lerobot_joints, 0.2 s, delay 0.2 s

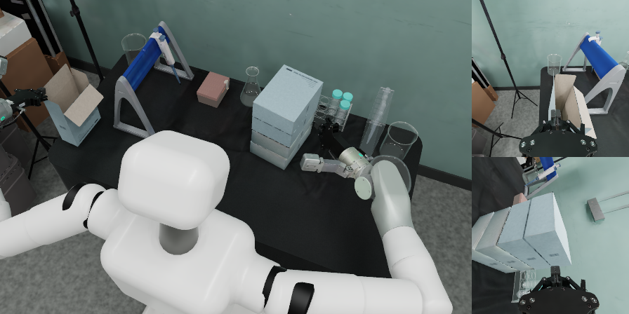R joints 59 61 -77 -89 -4 -23 1, 555 -131 249, 61 77 -17, 31 -4 95, 0. L joints 40 47 -70 -83 -35 34 -58, 315 669 266, 91 -2 -42, 0 -100 4, 1. Camera -250 -233 1255, 50 23 -83, 42 -91 0
{"right_j1.pos": 58.9, "right_j2.pos": 61.4, "right_j3.pos": -77.3, "right_j4.pos": -89.2, "right_j5.pos": -3.7, "right_j6.pos": -23.3, "right_j7.pos": 1.1, "right_grip.pos": 0, "left_j1.pos": 39.8, "left_j2.pos": 47.1, "left_j3.pos": -69.9, "left_j4.pos": -82.9, "left_j5.pos": -34.7, "left_j6.pos": 33.7, "left_j7.pos": -58.0, "left_grip.pos": 1}

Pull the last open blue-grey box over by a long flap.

{"right_j1.pos": 58.9, "right_j2.pos": 61.4, "right_j3.pos": -77.3, "right_j4.pos": -89.2, "right_j5.pos": -3.7, "right_j6.pos": -23.3, "right_j7.pos": 1.1, "right_grip.pos": 0, "left_j1.pos": 44.4, "left_j2.pos": 40.6, "left_j3.pos": -75.0, "left_j4.pos": -90.7, "left_j5.pos": -35.1, "left_j6.pos": 36.6, "left_j7.pos": -62.1, "left_grip.pos": 0}
